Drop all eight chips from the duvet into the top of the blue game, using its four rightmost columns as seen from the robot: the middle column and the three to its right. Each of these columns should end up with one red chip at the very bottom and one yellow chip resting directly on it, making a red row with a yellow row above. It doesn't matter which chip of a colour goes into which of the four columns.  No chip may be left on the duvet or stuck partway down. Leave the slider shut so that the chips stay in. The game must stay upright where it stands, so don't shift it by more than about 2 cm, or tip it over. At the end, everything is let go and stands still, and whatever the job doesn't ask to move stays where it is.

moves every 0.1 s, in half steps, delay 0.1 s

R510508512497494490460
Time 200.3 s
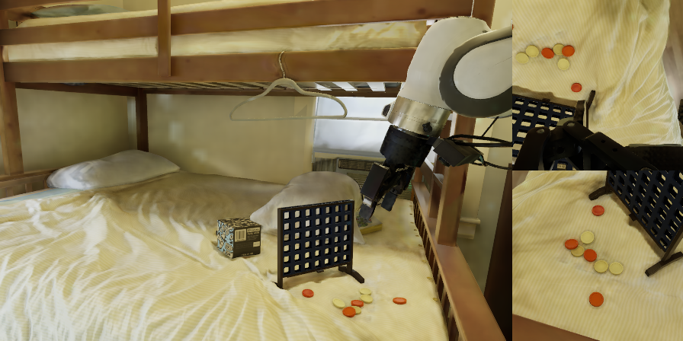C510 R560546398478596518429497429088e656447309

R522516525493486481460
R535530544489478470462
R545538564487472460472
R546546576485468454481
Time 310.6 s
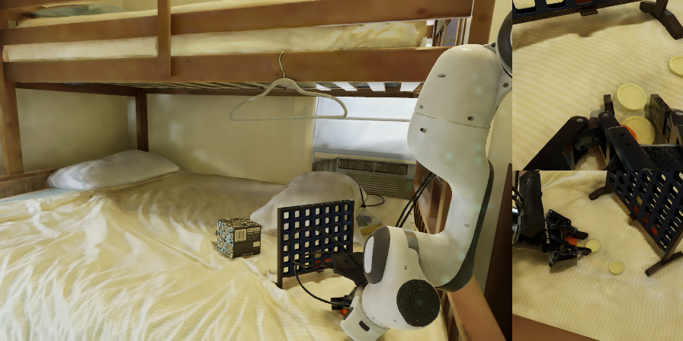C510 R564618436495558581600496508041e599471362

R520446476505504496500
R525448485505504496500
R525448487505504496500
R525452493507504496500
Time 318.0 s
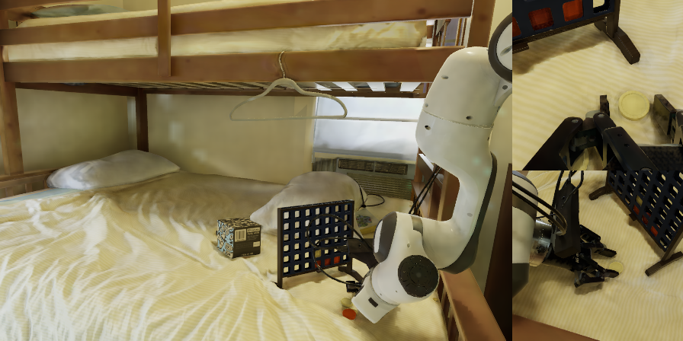C510 R580618452505560580600496497048e603472368

R510506507
R510504506
R510504506502504499460
R509504502501504498460
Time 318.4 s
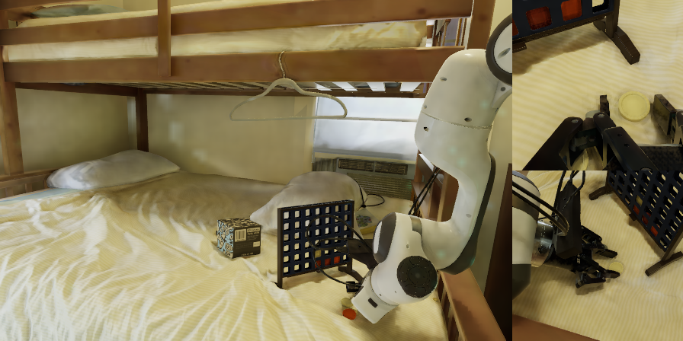C510 R581618453505560580600496496046e603472368

R506504498501502498460
R501506496499502498465
R498504494499500498471
R498504494499500498471
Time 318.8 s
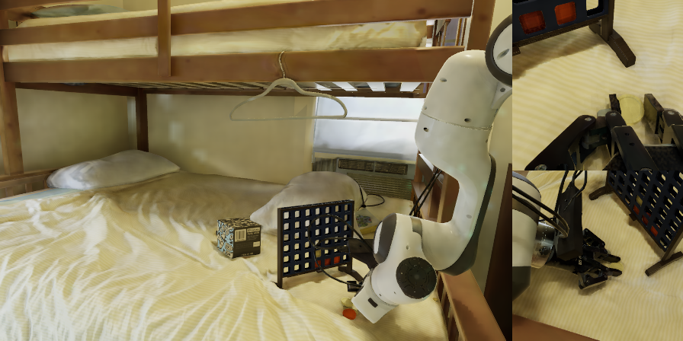C510 R581618453507559581600496495030e603472369

R501504496498498499471
R501504496
R501504496
R501504496
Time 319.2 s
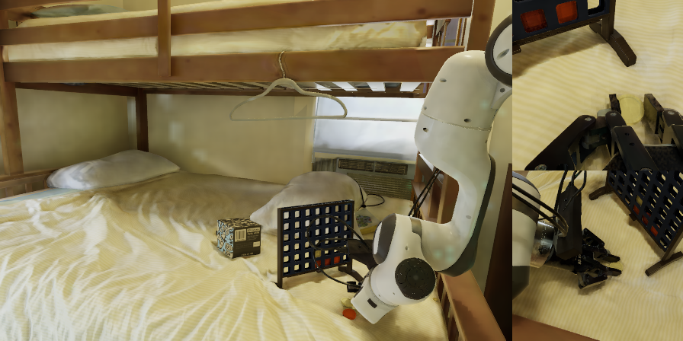C510 R581618453507559581600496495030e603472369

R501504496
R501504496
R501504496
R501504496
R501504498
R501504498
R501502498
R501502498
R501502498
R501502498
R501502498
R501502498
R501502498
R501502498
R501486498498508509490
R499470498497518518490
R499452498495528528490
R498438499496538537490
R495422504499542540490
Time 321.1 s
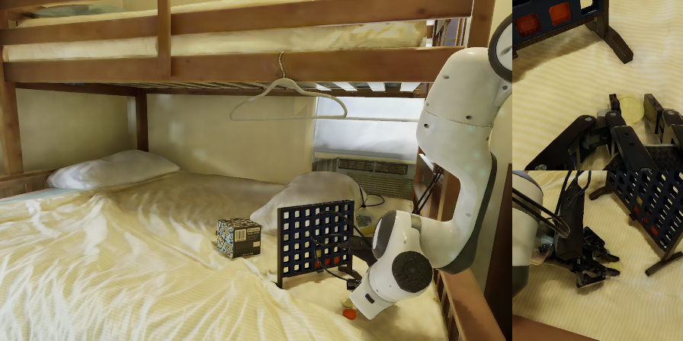C510 R581618453508561579599500490030e604472369

R493410510501542541490
R489404513501542541490
R491404513501544541490
R491404513501544541490
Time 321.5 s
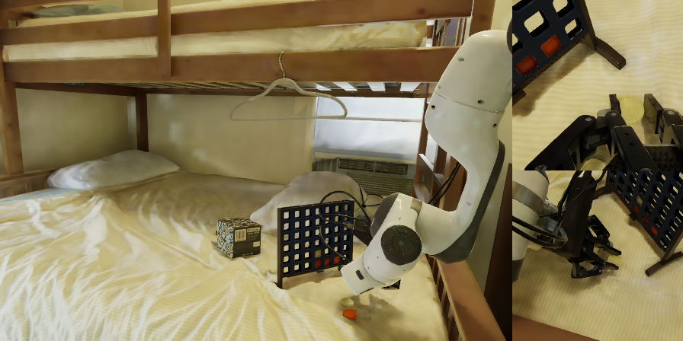C510 R580611452512567573593518468030e609467366

R491408511503544541490
R491410511503544541490
R490412509503544541490
R490414509501544541490
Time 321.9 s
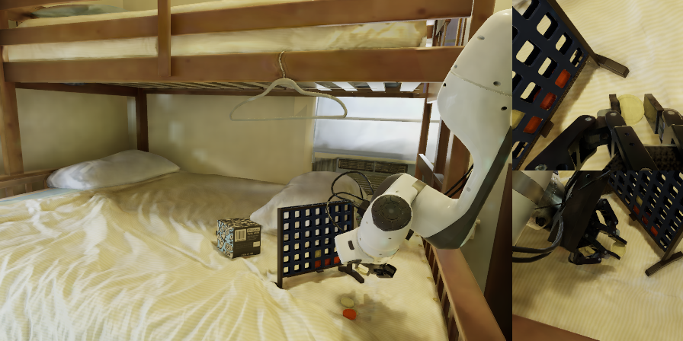C510 R578602454514571569579534449030e614462363

R493414510501546541490
R493414510501546539490
R491416511501546539490
R489418511501544539490
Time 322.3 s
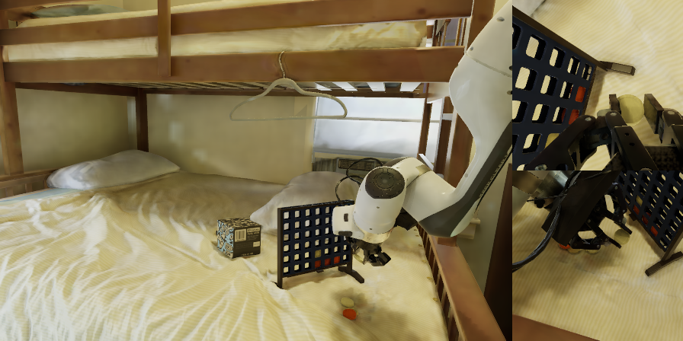C510 R577595455514575564561544435030e618459360

R489420511501544539490
R491420511501544539490
R491422511500546537490
R491422511500546537490
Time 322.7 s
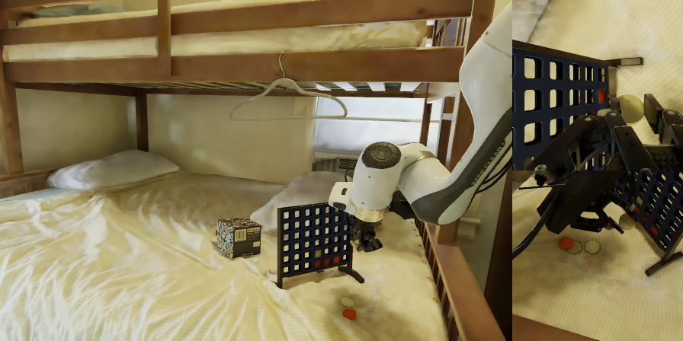C510 R574586457511580560537552423030e621456357

R488424510498546538490
R488426510498546538490
R488428510498546536490
R488430510498544536490
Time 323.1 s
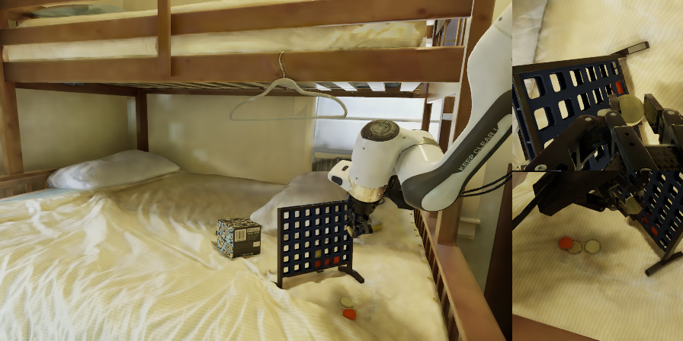C510 R571577459507583555506555416030e624454354

R486430508498544536490
R486432508496546537490
R486434508496546537490
R484436509496546537490
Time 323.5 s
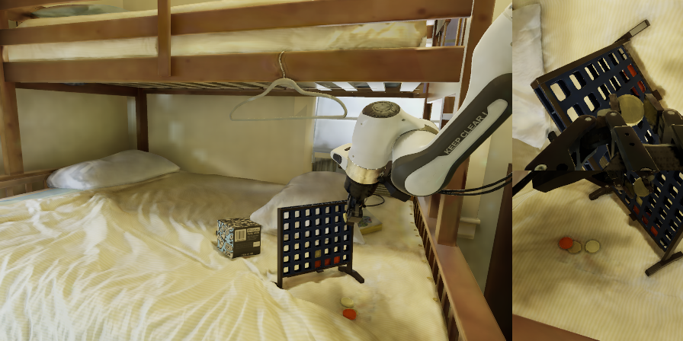C510 R568569462502585552479551417030e626452352

R484438509496544537490
R482440509494544537490
R482440511494544537490
R480442512493546535490
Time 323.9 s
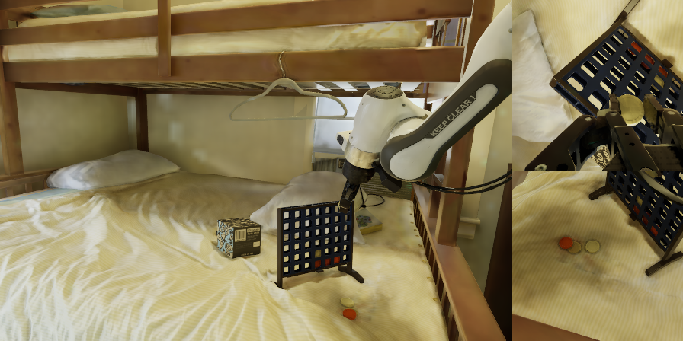C510 R565562466495586550453542423030e627452350

R478444512493546535490
R475448515491544536490
R473452516491544536490
R471464523492544538490
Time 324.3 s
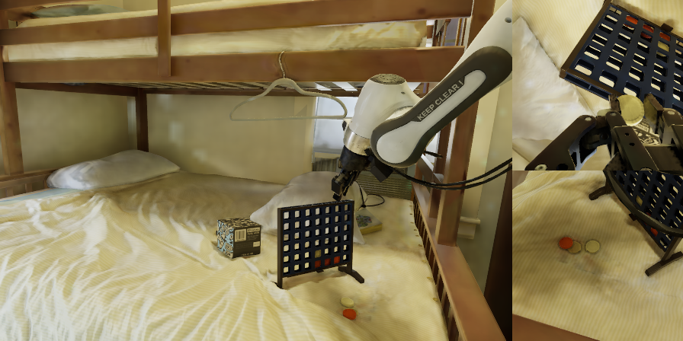C510 R562555470489586549431529434030e627452350

R468476526491542536490
R474490518492532525490
R477510515491526521490
R478522510493524519490
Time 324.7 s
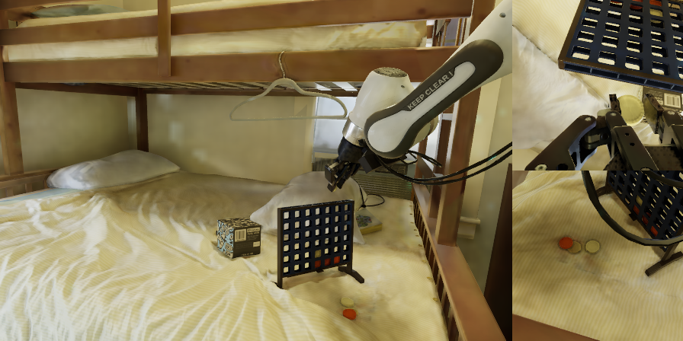C510 R559550474484585550416515447030e627452351

R481526507493522519490
R483522505494518514490
R488520501493516512490
R489516499494514510490
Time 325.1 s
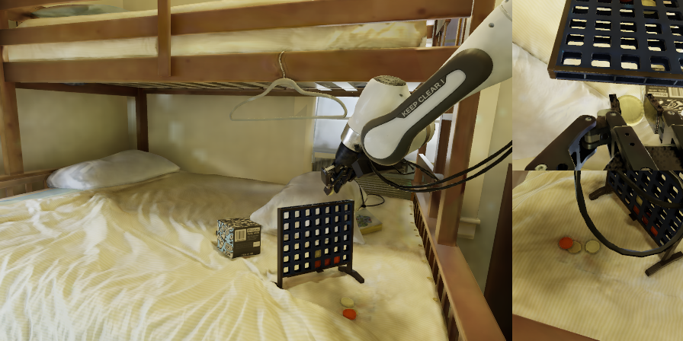C510 R557554476481584550411507455030e626454354

R491516496494512508490
R492516494494512508490
R493514491493510506490
R493508491495508504490
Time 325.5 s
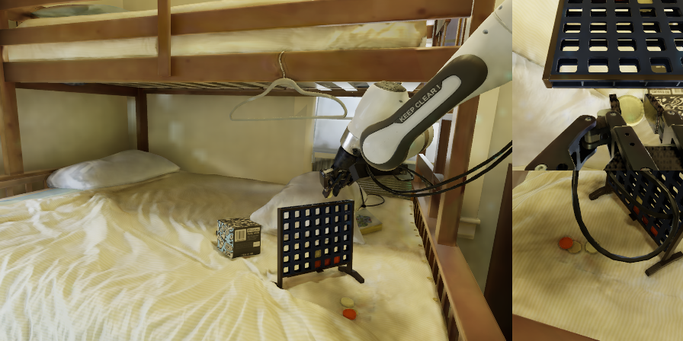C510 R557557477480584551409503459030e625455356

R495504489496506501490
R495500489
R495498489
R495498489
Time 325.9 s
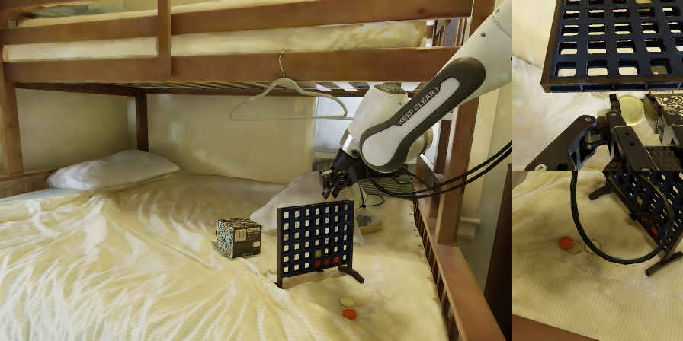C510 R557558477479584551408501460030e624455357

R495500489
R497500488
R500500492
R505498495
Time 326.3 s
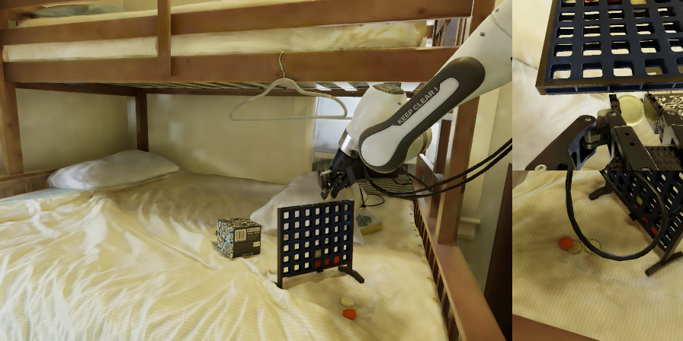C510 R555558476479584550408500461030e624455356

R506496498
R506494498
R504494499
R501494498
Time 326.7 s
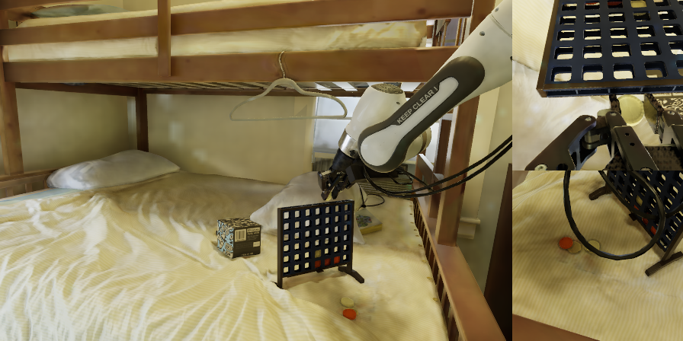C510 R556558476480585550408501462030e624455356

R501496498
hold
hold
hold
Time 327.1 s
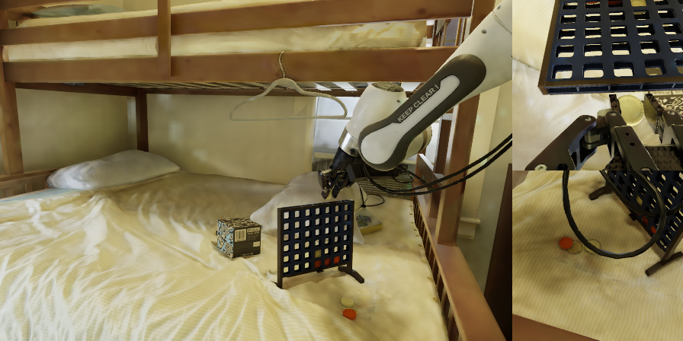C510 R556557476481585550408501462030e624455356

hold
R501508498
R501512498
R501518498
R501520498
R500524500
R498524501
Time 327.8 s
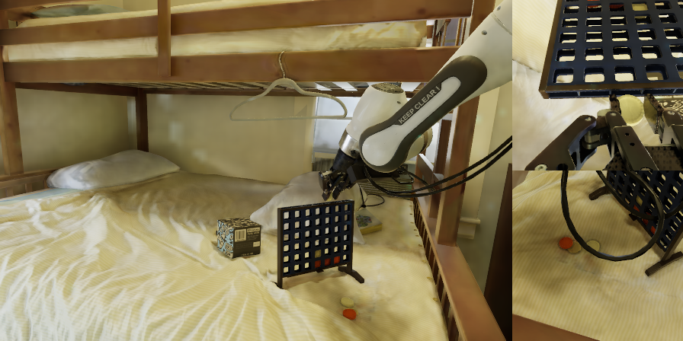C510 R556558475481585549408502462030e624455356

R495520504
R493516506
R491514507
R491514507
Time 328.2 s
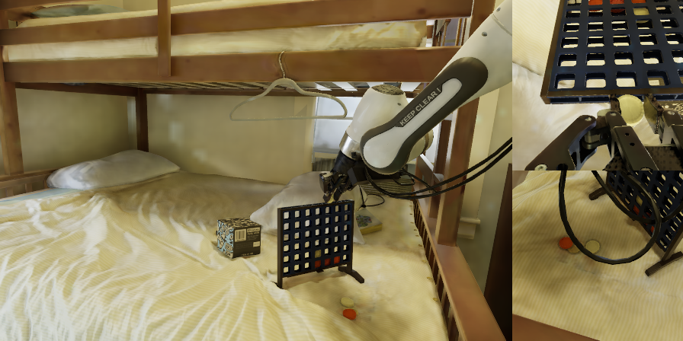C510 R557559474482585549408502462030e624455356

R491514507
R491514507
R493514506
R495514504
R496514501
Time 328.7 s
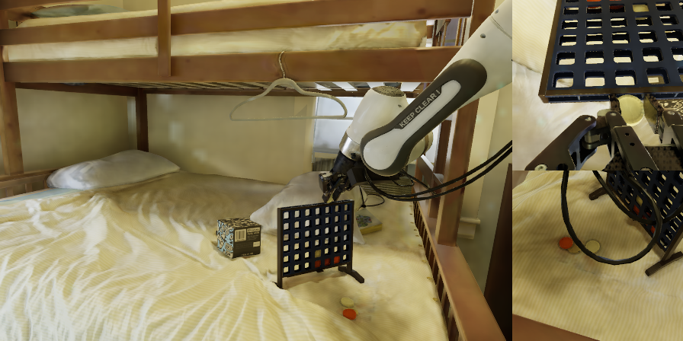C510 R556560475481584550408501462030e624455356

R498514499
R499514496
R499514496
R499514496
R499514496
R499514496
R499514496
R499514496
R499500498
R498486499
R498486501
R498486501
R498486501
